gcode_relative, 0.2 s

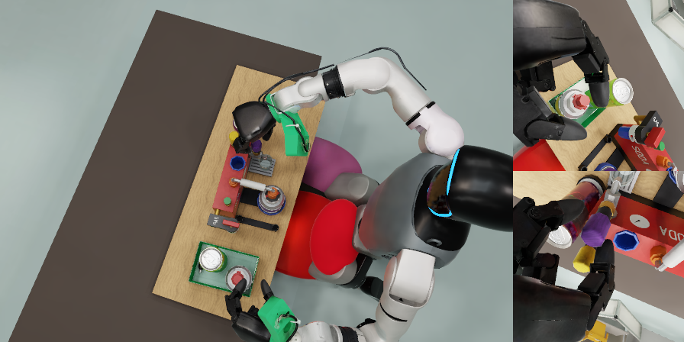R 373 -55 184, 2 2 -100, 51 86 3, 38, tips 2 61 134, 0 109 127, -42 41 60. L 262 253 214, 27 -82 -50, -95 -31 0, 29, tips 4 -67 130, 0 -104 126, -42 -41 59. Camera 259 236 1110, 9 -24 -97, -93 -36 0

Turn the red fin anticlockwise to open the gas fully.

T1 G91 G1 X0.2 Y-0.1 Z8.4 A0.0 B0.0 C0.0 S45.6
T2 G91 G1 X0.0 Y0.0 Z0.0 A0.0 B0.0 C0.0 S35.1
T2 M100 (thumb) -0.2 0.9 0.2
